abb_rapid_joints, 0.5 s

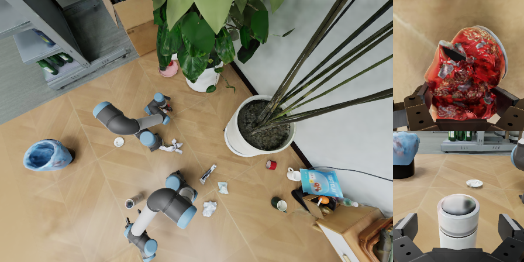R joints -339 -88 120 -72 -156 143, -343 -240 247, -4 97 -25, 100 5 0, 85. L joints -163 -93 147 -144 -90 -22, 255 425 31, 0 0 -100, 63 -78 0, 57. Camera 222 -190 1437, 12 19 -97, 85 -53 0
T_ROB_R: MoveAbsJ [-338.7,-88.0,120.5,-72.1,-156.5,142.7], vmax, fine, tool0;
T_ROB_R: g_MoveTo 84.8;
T_ROB_L: MoveAbsJ [-163.0,-92.7,147.2,-144.5,-90.0,-21.9], vmax, fine, tool0;
T_ROB_L: g_MoveTo 56.8;

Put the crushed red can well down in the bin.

T_ROB_R: g_MoveTo 85.0;
T_ROB_L: MoveAbsJ [-152.5,-109.9,145.4,-125.4,-90.0,-25.3], vmax, fine, tool0;
T_ROB_L: g_MoveTo 17.3;
